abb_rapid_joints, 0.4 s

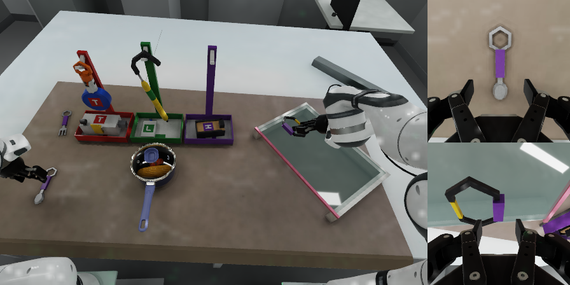R joints -2 6 0 -130 69 152 86, 625 -382 123, 49 41 -76, -57 82 8, 48. L joints 10 -19 22 -156 7 143 27, 335 631 67, 6 1 -100, 2 -100 -1, 77. Camera 5 0 851, 57 -2 -82, 4 -100 5
T_ROB_R: MoveAbsJ [-2.2,5.7,-0.4,-129.5,68.9,151.6,86.4], vmax, fine, tool0;
T_ROB_R: g_MoveTo 48.2;
T_ROB_L: MoveAbsJ [10.0,-18.5,21.7,-156.4,7.3,143.4,26.9], vmax, fine, tool0;
T_ROB_L: g_MoveTo 76.8;

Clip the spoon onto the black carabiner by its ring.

T_ROB_R: MoveAbsJ [-2.2,5.2,-0.7,-129.8,68.9,151.3,86.3], vmax, fine, tool0;
T_ROB_R: g_MoveTo 48.3;
T_ROB_L: MoveAbsJ [9.8,-19.6,21.8,-156.7,6.8,143.0,27.1], vmax, fine, tool0;
T_ROB_L: g_MoveTo 76.5;
